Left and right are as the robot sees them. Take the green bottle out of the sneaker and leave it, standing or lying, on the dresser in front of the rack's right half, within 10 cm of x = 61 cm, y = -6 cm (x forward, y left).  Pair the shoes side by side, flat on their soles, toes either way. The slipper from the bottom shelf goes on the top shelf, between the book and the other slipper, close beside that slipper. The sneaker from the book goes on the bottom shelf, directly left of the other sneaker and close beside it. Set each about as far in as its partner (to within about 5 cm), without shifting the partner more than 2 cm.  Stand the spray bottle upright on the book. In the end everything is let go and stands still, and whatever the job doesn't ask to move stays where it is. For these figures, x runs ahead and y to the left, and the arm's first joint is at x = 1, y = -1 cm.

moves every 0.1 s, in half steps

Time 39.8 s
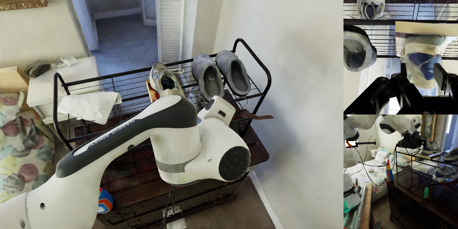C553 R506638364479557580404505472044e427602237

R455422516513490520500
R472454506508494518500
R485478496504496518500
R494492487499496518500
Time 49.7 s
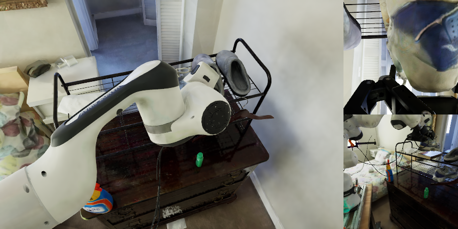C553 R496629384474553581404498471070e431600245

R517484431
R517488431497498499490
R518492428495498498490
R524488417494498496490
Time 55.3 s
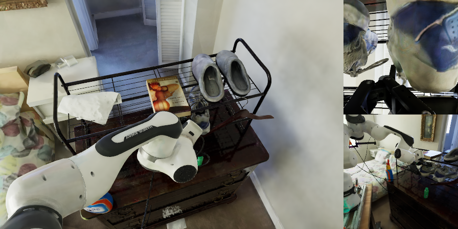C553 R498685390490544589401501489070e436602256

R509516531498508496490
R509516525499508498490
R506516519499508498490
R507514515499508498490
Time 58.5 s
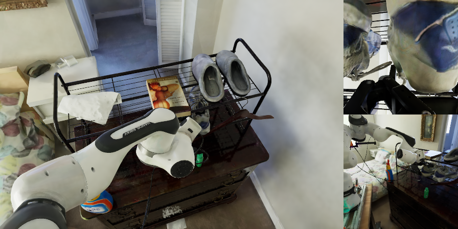C553 R499687394494545589400501493073e435605259

R500502496499500498518
R498504496499500498512
R498506472
R499506450
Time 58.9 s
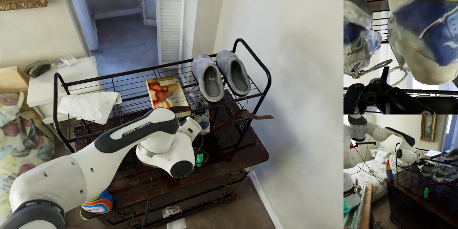C553 R499686393494545589400502493088e435604257

R501502425
R499498410
R497494401
R495492397
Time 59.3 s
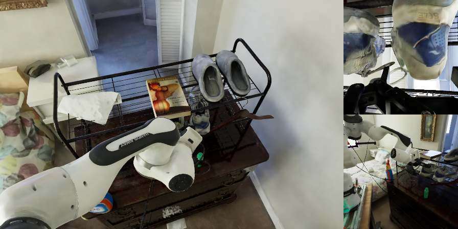C553 R501686380497546589400504494088e433600250

R493494422502496504500
R487490422500496504500
R480486421497496503500
R476484412495496504500
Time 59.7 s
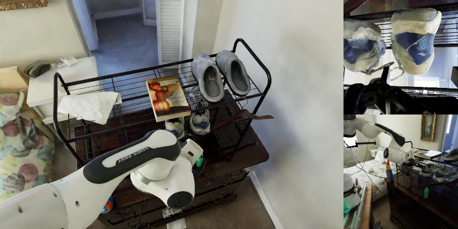C553 R500684368496547588400503495088e433595240

R479488433495496502500
R473488431488498503500e493482422
R471486430483500501500e498482413
R465478422478502501500
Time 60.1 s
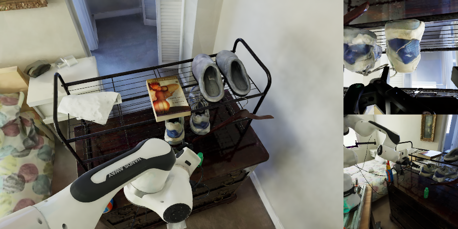C553 R496682357495552585400502493088e433591228

R467480436483502501500
R460478435481502502500
R459476433479504503500
R457472429477504502500
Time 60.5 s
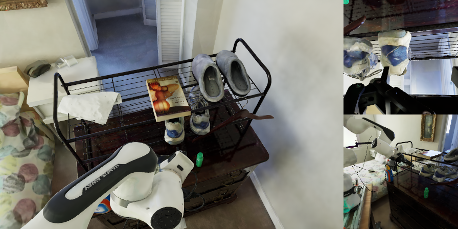C553 R490680347496561579400502494088e437586214

R450468428475504503500
R446468430475506503500
R446470434475506503500
R449472440477506502500
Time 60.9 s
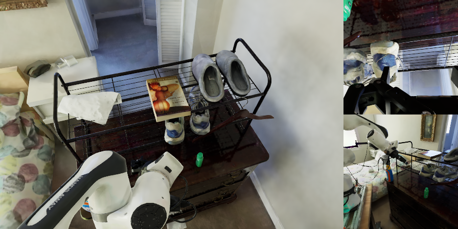C553 R482676336497572569400501494088e446581199

R456474445479506503500
R462472449481508502500
R459466444478510501500
R453460434476510500500
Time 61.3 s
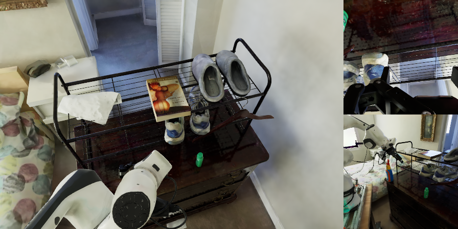C553 R474674329496581559400499494088e452582188

R448454423473510499500
R450452417474510496500
R453452416473510494500
R453458416473510493500e460606415
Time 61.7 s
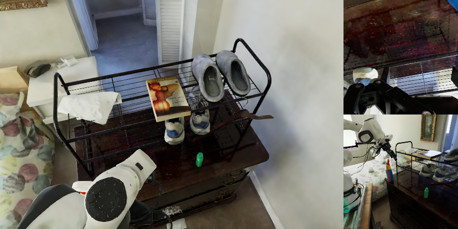C553 R465671318496589545400498495088e448592174

R448460418471508493500e468590433
R445462422471508493500
R459466442478508495500
R457480443480502494500
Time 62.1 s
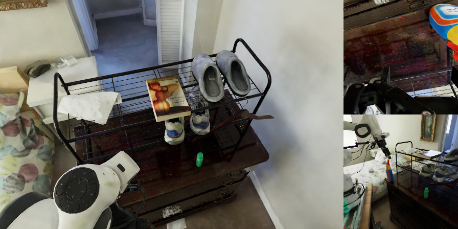C553 R456668308497595532400499494088e447599168

R452494438478498495500
R446504428473494494500
R457500443480496496500e496524482
R460520454489492494500e495526480
